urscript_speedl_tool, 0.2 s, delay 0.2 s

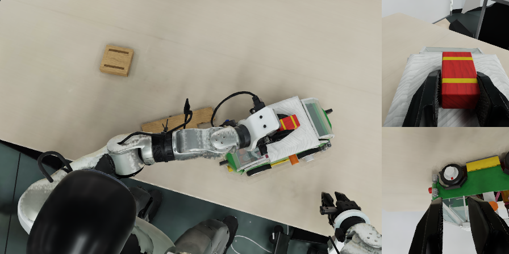R 301 806 101, -4 76 64, -100 -5 0, 24. L 207 766 247, 91 25 32, 33 -1 -94, 28. Camera 928, 0 95 30, 100 0 0

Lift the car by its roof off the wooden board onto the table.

speedl(in_tool([0.000, 0.000, 0.000, 0.00, 0.00, 0.00]), a=5) # right
rq_move(181) # right
speedl(in_tool([0.005, 0.002, 0.009, 0.00, 0.00, 0.00]), a=5) # left
rq_move(255) # left
